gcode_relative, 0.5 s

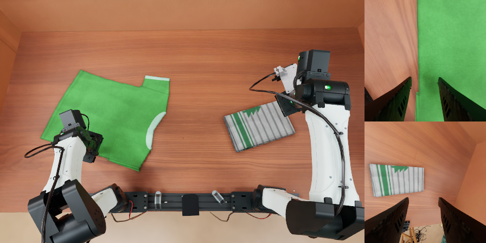R 299 -322 240, 34 -28 -90, 29 -88 38, 58. L 189 360 48, 8 19 -98, 96 -28 3, 45. Camera 12 12 890, 32 1 -95, 0 -100 -1

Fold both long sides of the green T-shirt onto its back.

T1 G91 G1 X0.0 Y0.0 Z0.0 A0.0 B0.0 C0.0 S58.7
T2 G91 G1 X-1.1 Y-2.4 Z-14.1 A-0.2 B-0.1 C-0.3 S46.0
